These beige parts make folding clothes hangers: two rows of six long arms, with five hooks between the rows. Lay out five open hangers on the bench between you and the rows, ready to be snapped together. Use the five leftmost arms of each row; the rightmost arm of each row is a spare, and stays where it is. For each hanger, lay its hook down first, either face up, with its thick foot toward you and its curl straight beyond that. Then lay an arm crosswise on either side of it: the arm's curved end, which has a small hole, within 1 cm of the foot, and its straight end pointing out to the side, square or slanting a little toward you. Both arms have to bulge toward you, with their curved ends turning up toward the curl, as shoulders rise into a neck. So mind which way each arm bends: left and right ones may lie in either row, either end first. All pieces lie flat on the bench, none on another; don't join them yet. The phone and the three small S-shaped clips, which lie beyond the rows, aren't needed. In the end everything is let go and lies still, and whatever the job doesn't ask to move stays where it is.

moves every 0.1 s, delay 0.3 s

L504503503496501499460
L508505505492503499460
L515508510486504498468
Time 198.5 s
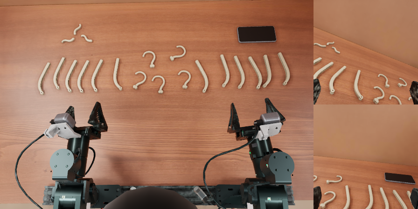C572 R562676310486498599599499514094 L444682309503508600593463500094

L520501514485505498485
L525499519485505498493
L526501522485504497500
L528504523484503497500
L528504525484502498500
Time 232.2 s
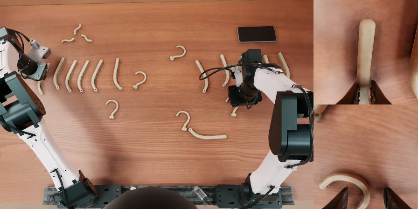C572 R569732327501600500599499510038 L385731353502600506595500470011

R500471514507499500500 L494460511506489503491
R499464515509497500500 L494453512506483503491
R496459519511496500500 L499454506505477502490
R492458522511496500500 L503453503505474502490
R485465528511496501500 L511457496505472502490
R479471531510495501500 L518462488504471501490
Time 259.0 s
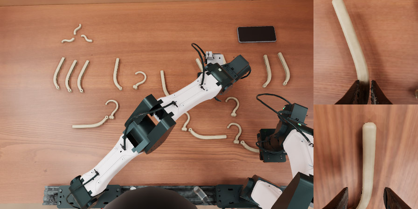C572 R585726285500600500505500400038 L541723348494590544600509496012

R508487534501479498500 L474474490490523503490
R508490535501479499500 L472467488491524501490
R509492537501479499500 L472466486492524499490
R509493538501479498500 L473470486492525497490
R509493539502479498500 L471477485491525497490
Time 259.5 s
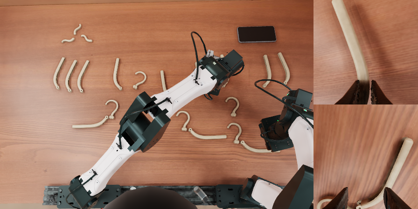C572 R587721295501600501528500404038 L532723342492595529593518467012

R510493539502479498500 L471481484491525497490
R511493540503479498500 L473481484492525496490
R510493540503479498500 L474480484493526494490
R510493539503479498500 L475479485493526492490
R510493540502479498500 L474479485493525491490
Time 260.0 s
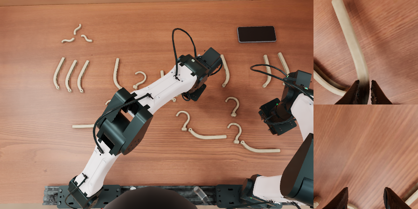C572 R590721308500600500550499414038 L518722335494599516578515440012

R510493539502479498500 L475481485494525490490
R509494538502478498500 L475483484494525489490
R509494537501478498500 L475484483495526489490
R509494537501478498500 L475485482495526488490
R509494538502479498500 L475486481496526487490
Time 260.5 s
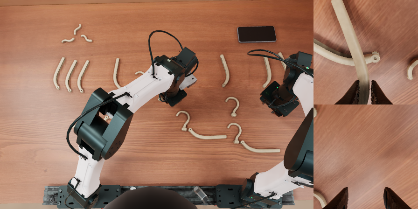C572 R593721322501600502569501428038 L505721329500600505558504419012

R510494537502479498500 L476487481497525486490
R509494537501479498500 L475488480498525485490
R509494537501478498500 L475490479498525485490
R509495537501478498500 L474491479499525485490
R510495537502478498500 L474492478499525485490
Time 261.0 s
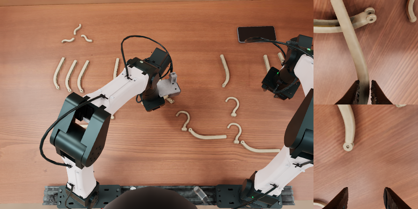C572 R595720336501600502585500447038 L491720322510599496533493406012

R509496537502479498500 L476493477500525484490
R509497536501479498500 L477494477501525483490
R508500533501478498500 L478494479503524482490
R508503532501478498500 L480495482505524481490
R507506526501478498500 L486496487507523479490
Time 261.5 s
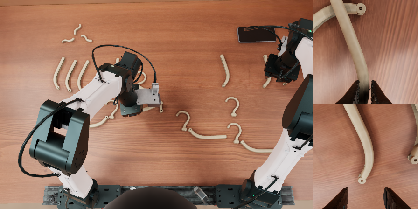C572 R598720349501600502595500469038 L478721315521597488505487401012

R506509522500479499500 L490497489509522479490
R504506513500484499500 L498494494508516483490
R503507510500486499500 L502495497508514484490
R503507509500486499500 L503497499508513484490
R502507507500488499500 L502498498507510485490
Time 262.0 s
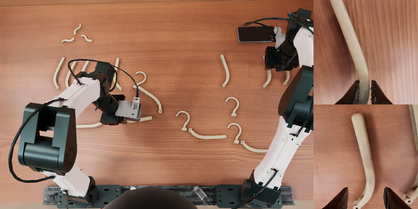C572 R600724358500600501600500492038 L468725307533593481479488403012

R501508505499490499500 L504499498505507488490
R502503504500493499500 L506498499503504490490
R502501505501495499500 L506496499502501492490
R503499505501497499500 L505495500501500493490
R503499505 L505495500501499494490
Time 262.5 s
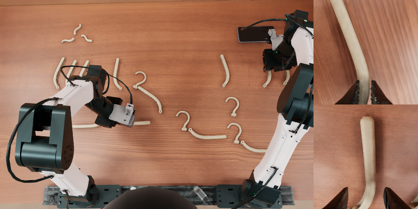C572 R600728358500600499600500503038 L467726307539590482465497406012

R503499505 L505495501501498494490
R503499505 L505495501501498494490
R503502505 L504499500501498495490
R503505503 L503502501501499497490
R502507502 L501504500
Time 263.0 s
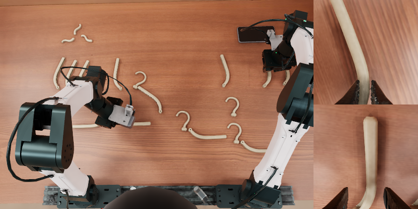C572 R600728359500600499600500505038 L468726307542589482465498406012

R502509501 L500506500
R501510499 L499509498
R501510498 L499508498
R500510495 L499506498
R500509494 L499503499
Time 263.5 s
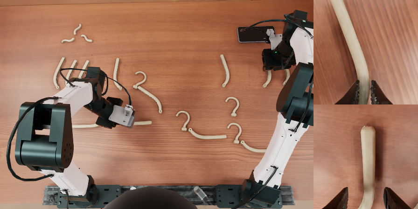C572 R600729361500600502600500506038 L468728307544588484465501406012

R500508494 L499502499
R500507494
R500507494
R500507494
R500506494
R501504496
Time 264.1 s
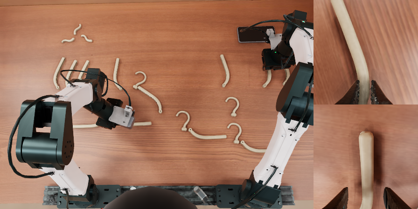C572 R600730361500600502600500506038 L468729307544588484465500406012

R501502498
hold
hold
hold
hold
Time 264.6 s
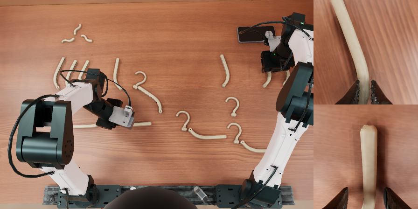C572 R600732359500600500600500506038 L468729307544588483466500406012

R500499500500500500461 L500500500500500500529
R500499500500500500461 L500500500500500500529
R500499500500500500486 L500500500500500500519
R500499500500500500489
R500499500500500500489
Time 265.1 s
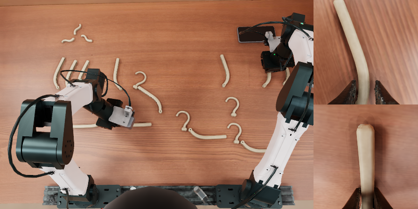C572 R600732359500600500600500506011 L468729307545588483466500406039

R500499501500500500489
R502485506504502499490 L500493505502500500500
R503471512507504499490 L500486511504501500500
R503469513507504498490 L500485514506501500500
R503462513508510499490 L501478515506502500500
R503456510507516499490 L501472514506503500500
R501454504507523499490 L502468517508504501500
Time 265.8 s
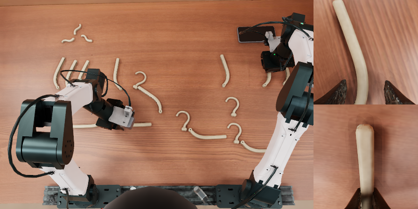C572 R600732360501600500600499506011 L468729307545588483465499406039

R499452501508527499490 L504468521509504501500
R497457490507529499490 L506473524508505501500
R493467478505530500490 L509478526507505502500
R491478469503530501490 L511484527506506502500
R490484468503530501490 L512490526504506503500
